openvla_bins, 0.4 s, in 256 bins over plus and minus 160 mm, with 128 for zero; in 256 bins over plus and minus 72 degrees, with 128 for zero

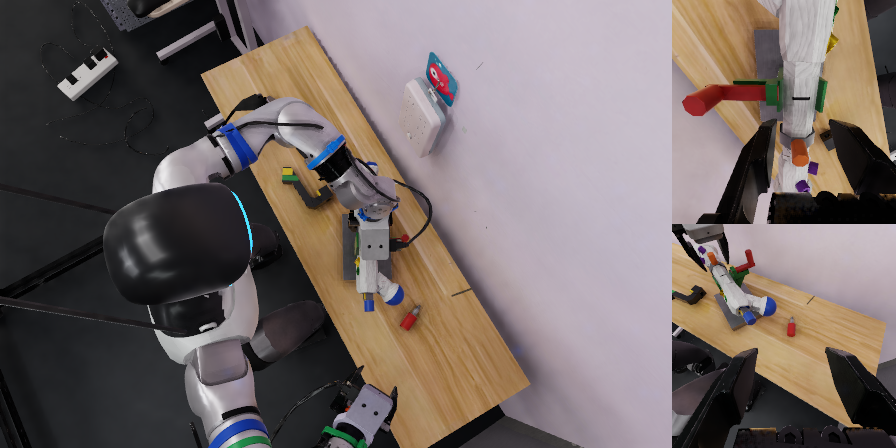R 68 264 815, 44 -52 73, 85 51 -14, 60. L 62 7 958, -3 33 94, -100 2 -4, 46. Camera 1067, 0 -27 -96

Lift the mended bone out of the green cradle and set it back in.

128 128 128 128 128 128 190 128 128 127 127 128 127 147
